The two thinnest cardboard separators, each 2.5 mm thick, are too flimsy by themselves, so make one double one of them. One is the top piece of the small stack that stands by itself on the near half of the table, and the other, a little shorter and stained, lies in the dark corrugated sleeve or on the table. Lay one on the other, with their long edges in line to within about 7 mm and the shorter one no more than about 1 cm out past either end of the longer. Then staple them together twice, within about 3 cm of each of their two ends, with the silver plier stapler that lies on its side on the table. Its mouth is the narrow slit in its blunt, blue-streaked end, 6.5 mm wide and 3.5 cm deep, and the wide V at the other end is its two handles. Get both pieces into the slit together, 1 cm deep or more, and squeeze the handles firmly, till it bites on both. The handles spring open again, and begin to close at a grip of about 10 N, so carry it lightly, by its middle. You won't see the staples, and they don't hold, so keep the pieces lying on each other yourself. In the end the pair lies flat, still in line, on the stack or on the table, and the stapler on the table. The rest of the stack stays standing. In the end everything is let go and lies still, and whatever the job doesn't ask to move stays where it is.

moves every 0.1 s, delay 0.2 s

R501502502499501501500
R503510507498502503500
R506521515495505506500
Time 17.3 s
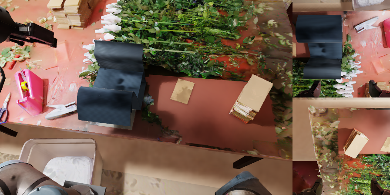C560 R605584314507588547402498517087 L426583342509588547402501518087

R508535525492508509500
R509551535488511512500
R507567543484514513500
R502581550481517513500
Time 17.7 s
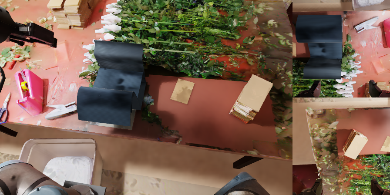C560 R607588317505590544402495521087 L426583342509588547402501518087

R495594555479518512500
R487603556477520510500
R478609555477520507500
R472610550477519504500
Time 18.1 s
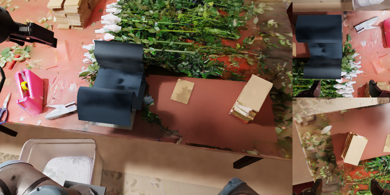C560 R608606329499595530407488535087 L426583342509588547402501518087

R467606543479518501500
R466597535481515499500
R469582526485513498500
R475561518489509498500
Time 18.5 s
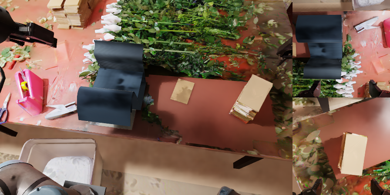C560 R602631341497599512415492551087 L426583342509588547402501518087

R483540511493506498500
R490524506496503499500
R495513503
R497506501
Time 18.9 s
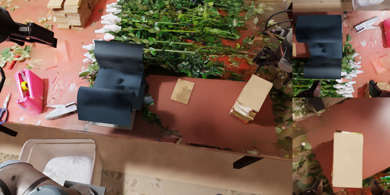C560 R596647346500600502419499559087 L426583342509588547402501518087

R499503500
hold
hold
hold
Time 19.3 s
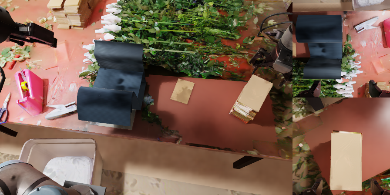C560 R595650347500600500420500560087 L426583342509588547402501518087

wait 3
R497504497
R495509495
R493513492
R492514491
R492514491
R494511493
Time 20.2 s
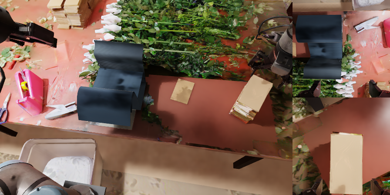C560 R594652346500600500420500560087 L426583342509588547402501518087

R494510493
R494509494
R494509494
R494509494
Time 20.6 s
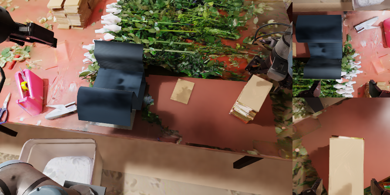C560 R592655344500600500420500560087 L426583342509588547402501518087

R495509495
R495508495
R496507495
R496506496
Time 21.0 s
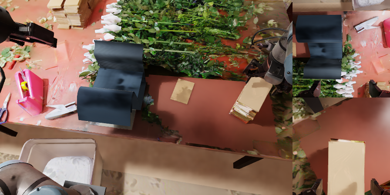C560 R591657342500600500420500560087 L426583342509588547402501518087

R496505496
R497505497
R497504497
R498503498
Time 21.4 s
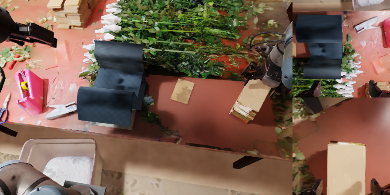C560 R590659341500600500420500560087 L426583342509588547402501518087

R498503499
R499503499
R499503500
R500503500
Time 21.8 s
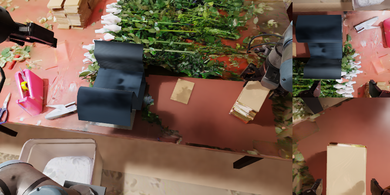C560 R589660341500600500420500560087 L426583342509588547402501518087

R500504500
R500504500
R500504500
R500504500
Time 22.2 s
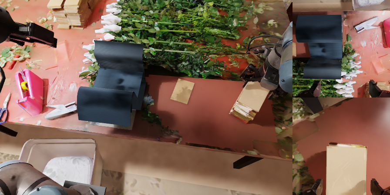C560 R589661340500600500420500560087 L426583342509588547402501518087

R500504500
R500504500
R500504500
R500504500
